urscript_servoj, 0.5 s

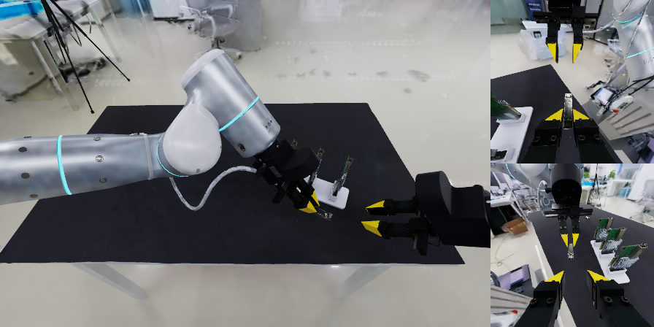R joints 125 -23 -110 153 38 71 -82, 398 -235 173, 39 60 -70, 82 -57 -2, 33. L joints 12 -58 -27 98 29 36 80, 457 -130 137, -39 -59 -70, -84 55 0, 13. Camera 195 18 590, 66 -1 -75, -4 -100 -3
servoj([2.1755, -0.4028, -1.9175, 2.6716, 0.6558, 1.2464, -1.4349]) # right
rq_move(155) # right
servoj([0.2081, -1.0143, -0.4794, 1.7174, 0.4992, 0.6273, 1.4023]) # left
rq_move(216) # left

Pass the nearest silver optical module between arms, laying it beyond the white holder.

servoj([2.0518, -0.4492, -1.7586, 2.6345, 0.7581, 1.2248, -1.4981]) # right
rq_move(159) # right
servoj([0.1717, -1.0474, -0.4740, 1.6977, 0.5037, 0.6411, 1.3783]) # left
rq_move(255) # left
